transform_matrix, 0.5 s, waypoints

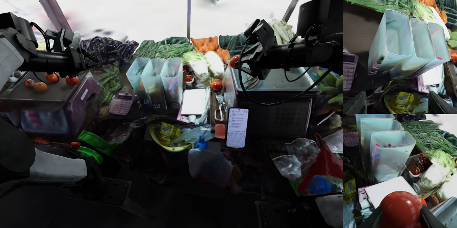R 369 -121 384, 55 70 -46, 84 -48 27, 31. L 335 374 378, 75 -35 -56, -8 -89 44, 59. Camera -77 3 651, 62 16 -77, 16 -98 -7
right matrix: 0.035 0.836 0.548 0.369 0.534 -0.479 0.697 -0.121 0.845 0.268 -0.463 0.384; gripper: 0.031
left matrix: 0.653 -0.084 0.753 0.335 0.286 -0.893 -0.348 0.374 0.701 0.443 -0.559 0.378; gripper: 0.059

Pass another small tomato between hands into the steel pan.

right matrix: 0.666 0.334 0.667 0.439 0.270 -0.942 0.201 -0.238 0.695 0.046 -0.717 0.367; gripper: 0.029
left matrix: 0.815 0.325 0.480 0.345 0.288 -0.946 0.151 0.544 0.503 0.016 -0.864 0.360
